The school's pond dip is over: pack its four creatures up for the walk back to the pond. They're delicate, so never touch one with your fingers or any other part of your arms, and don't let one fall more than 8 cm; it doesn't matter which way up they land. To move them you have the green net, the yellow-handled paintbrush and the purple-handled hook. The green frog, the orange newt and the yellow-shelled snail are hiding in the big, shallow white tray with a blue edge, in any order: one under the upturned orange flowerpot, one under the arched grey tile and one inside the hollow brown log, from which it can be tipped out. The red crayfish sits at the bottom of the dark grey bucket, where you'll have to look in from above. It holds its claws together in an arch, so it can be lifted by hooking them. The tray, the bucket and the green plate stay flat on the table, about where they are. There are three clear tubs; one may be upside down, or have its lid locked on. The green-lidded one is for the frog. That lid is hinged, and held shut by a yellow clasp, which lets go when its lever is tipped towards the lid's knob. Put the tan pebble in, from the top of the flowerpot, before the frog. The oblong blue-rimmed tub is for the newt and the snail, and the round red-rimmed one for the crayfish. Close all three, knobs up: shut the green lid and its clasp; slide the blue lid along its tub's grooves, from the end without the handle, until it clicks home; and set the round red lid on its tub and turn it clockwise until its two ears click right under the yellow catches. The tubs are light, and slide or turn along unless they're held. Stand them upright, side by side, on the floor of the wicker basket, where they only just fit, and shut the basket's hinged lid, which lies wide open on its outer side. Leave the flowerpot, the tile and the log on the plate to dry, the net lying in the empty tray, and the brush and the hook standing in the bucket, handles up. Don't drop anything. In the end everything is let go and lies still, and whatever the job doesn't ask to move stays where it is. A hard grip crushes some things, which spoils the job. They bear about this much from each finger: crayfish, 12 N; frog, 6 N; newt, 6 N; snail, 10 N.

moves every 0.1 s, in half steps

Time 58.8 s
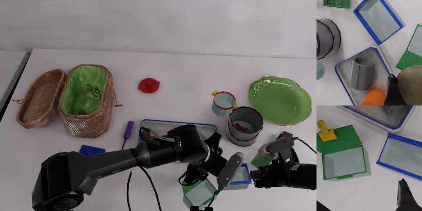C552 R564695344460581543587519546025 L533688344533590526441542431043

L514522445516540523490
L509548461510530527490
L502570478506518530490
L497576492502510528490
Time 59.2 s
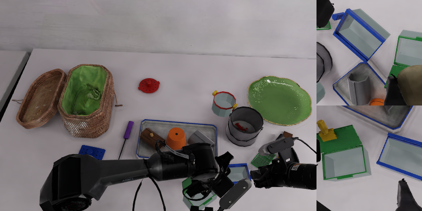C552 R564695344460581543587519546025 L535696338525593525426535443043

L492582505500506524490
L491580513499502520490
L491572517499500514490
L495548516499500508490
